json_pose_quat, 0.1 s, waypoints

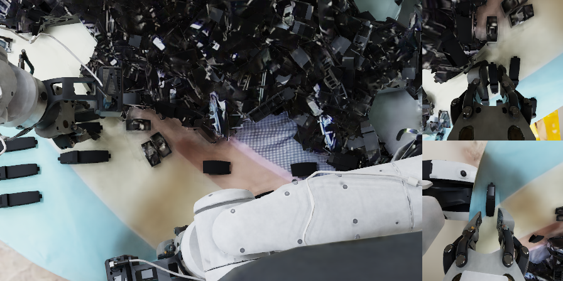R 232 90 37, -4 33 -94, 100 8 -2, 33. L 475 198 16, -3 -43 -90, -100 8 0, 17. Camera 173 47 990, 25 -4 -97, -15 -99 0
{"right": {"position": [0.232, 0.090, 0.037], "rotation": [0.128, -0.671, -0.722, -0.109], "gripper": 0.033}, "left": {"position": [0.475, 0.198, 0.016], "rotation": [0.160, 0.661, -0.718, 0.150], "gripper": 0.017}}

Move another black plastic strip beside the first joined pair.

{"right": {"position": [0.243, 0.064, 0.057], "rotation": [0.127, -0.676, -0.717, -0.113]}, "left": {"position": [0.474, 0.198, 0.026], "rotation": [0.158, 0.663, -0.717, 0.145], "gripper": 0.000}}
